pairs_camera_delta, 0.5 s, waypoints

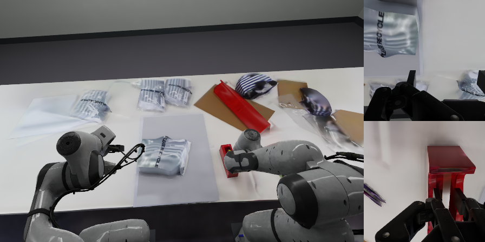R 313 242 1101, 1 53 85, -99 12 -6, 26. L -331 136 859, -3 21 98, -100 5 -4, 89. Camera 1123, -3 -64 -77

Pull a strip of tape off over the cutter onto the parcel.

R: position x=+1 y=+10 z=+4 rotation rx=-0.2 ry=-0.1 rz=-0.1 grip=+1
